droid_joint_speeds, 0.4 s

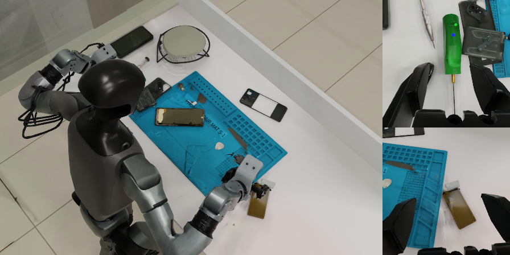R joints 1 -62 -35 -31 73 65 4, 270 -256 145, 73 19 -66, 24 -97 0, 79. L joints 27 59 55 -29 -63 70 -16, 183 323 92, 59 -7 -80, -7 -100 3, 48. Camera -201 -585 1284, 33 42 -85, 79 -62 0

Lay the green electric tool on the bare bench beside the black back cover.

[0.00, 0.00, 0.00, 0.00, 0.00, 0.00, 0.00, 0.03, 0.18, 0.07, 0.38, -0.13, -0.13, 0.28, -0.12, 0.40]
